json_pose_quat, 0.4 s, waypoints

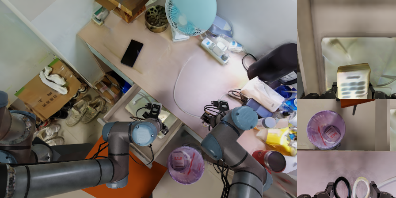R 601 -308 46, 0 1 -100, 12 99 1, 61. L 486 -84 26, 33 -4 -94, 13 99 0, 48. Camera 384 -91 874, 19 13 -97, 55 -84 0
{"right": {"position": [0.601, -0.308, 0.046], "rotation": [0.000, -0.062, -0.998, -0.003], "gripper": 0.061}, "left": {"position": [0.486, -0.084, 0.026], "rotation": [0.170, 0.062, 0.983, -0.011], "gripper": 0.048}}

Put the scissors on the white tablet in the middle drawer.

{"right": {"gripper": 0.021}, "left": {"position": [0.484, -0.108, -0.068], "gripper": 0.008}}
